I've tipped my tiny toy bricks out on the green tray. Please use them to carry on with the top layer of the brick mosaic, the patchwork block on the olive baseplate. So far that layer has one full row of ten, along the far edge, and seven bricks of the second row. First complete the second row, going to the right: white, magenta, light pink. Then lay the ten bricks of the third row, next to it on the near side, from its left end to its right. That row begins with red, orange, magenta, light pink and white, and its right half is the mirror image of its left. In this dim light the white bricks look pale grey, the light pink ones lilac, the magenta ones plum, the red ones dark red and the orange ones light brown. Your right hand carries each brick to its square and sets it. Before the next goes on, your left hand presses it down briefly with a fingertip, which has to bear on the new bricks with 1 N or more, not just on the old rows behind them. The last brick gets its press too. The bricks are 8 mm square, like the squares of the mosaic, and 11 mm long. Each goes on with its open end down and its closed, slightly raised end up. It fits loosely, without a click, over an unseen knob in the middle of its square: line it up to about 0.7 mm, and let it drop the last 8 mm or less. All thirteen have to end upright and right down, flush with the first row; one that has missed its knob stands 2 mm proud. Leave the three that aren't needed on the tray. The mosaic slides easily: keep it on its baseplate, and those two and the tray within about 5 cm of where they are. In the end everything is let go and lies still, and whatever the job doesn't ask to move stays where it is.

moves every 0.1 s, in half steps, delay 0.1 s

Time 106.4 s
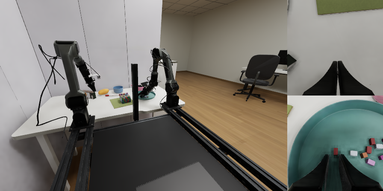C523 R497609495454574549573501568016 L401579457525597508540498408000

R497502509
R497502509
R497502508
R500502506
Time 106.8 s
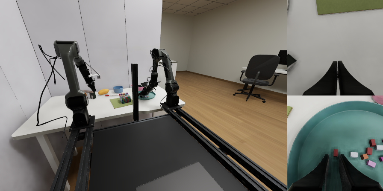C523 R497609496453573550573501568016 L401579457525597508540498408000

R501502504
R501502504
R501502504
R501502504
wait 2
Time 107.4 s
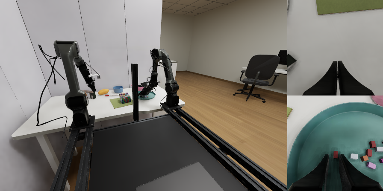C523 R496609496453572550573501568016 L401579457525597508540498408000

hold
hold
hold
R503504499
R501504498
R501504498
hold
R503504499
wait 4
R501502498498500499491
R501502498498500499490
hold
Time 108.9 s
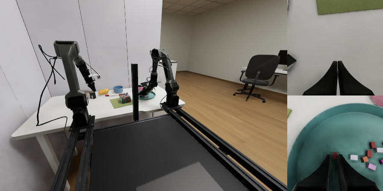C523 R496609497453572551574501568008 L401579457525597508540498408000

R501502496
R501502496
R501502496
R501502498501498498507
hold
R503478499
R503452499
R487416489490496505500
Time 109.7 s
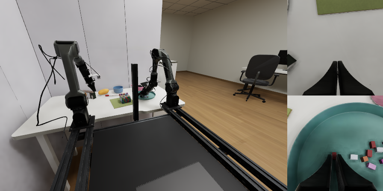C523 R497609496454574549574501568006 L401579457525597508540498408000

R468388482484494516500
R441388464484484509500
R420400450490474499500
R416424445500470487500
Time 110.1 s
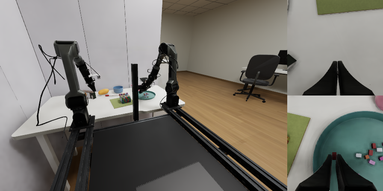C523 R493596491452579538571510570006 L401579457525597508540498408000

R419442448505472485500
R429452456509476486500
R427460459517480487500
R424464458522482486500
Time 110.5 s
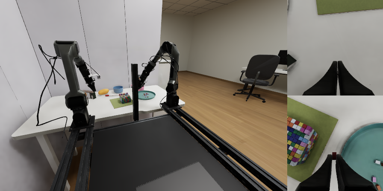C523 R483590482456585530561504579006 L401579457525597508540498408000

R428470464521484488500
R427478461526486488500
R424484458528486487500
R437484469524490492500
